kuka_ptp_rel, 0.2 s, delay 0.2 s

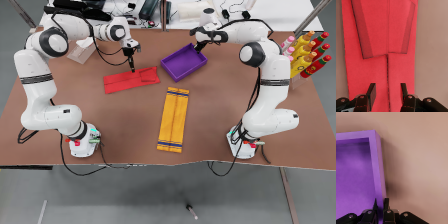R joints 3 54 22 -74 -21 123 -2, 694 -280 46, 0 0 -100, 54 -84 0, 9. L joints 7 47 -37 -94 7 107 47, 489 240 72, -51 -13 -85, -83 -20 53, 36. Camera -245 -20 1088, 36 -1 -93, 1 -100 1

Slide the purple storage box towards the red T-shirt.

R: GRIP(0.0)
L: PTP_REL {A1 0.04, A2 0.00, A3 -0.06, A4 -0.02, A5 0.03, A6 0.01, A7 -0.03}
L: GRIP(36.0)
